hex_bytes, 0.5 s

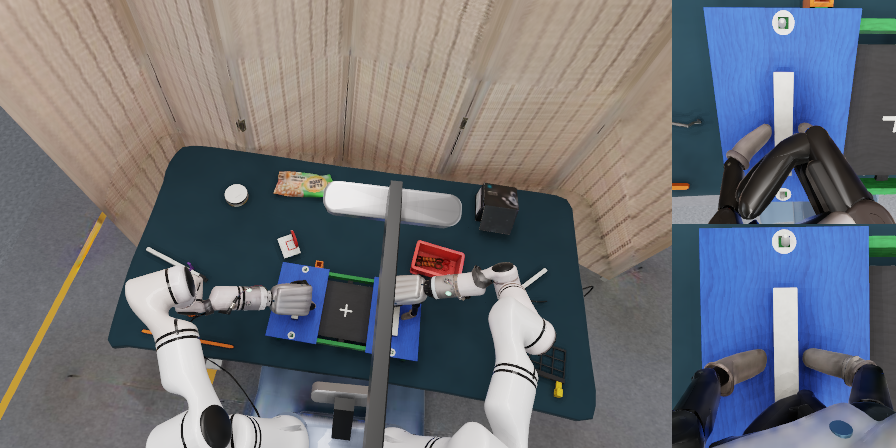R 188 1118 303, -6 94 -34, -98 0 18, 28, tips 14 94 119, 4 122 151, -8 77 94, -25 82 78, -43 75 77. L -83 1115 347, 3 100 9, 99 -2 -16, 27, tips 19 95 117, 44 119 142, 34 76 79, 51 74 70, 61 80 51. Camera 1205, 2 89 46, 100 -2 0

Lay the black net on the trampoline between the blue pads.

87480D64D7F4801805A838008008008008008008008008008008008008008008007F27F464E8007FC7F2A20800800800800800800800800800800800800800800800
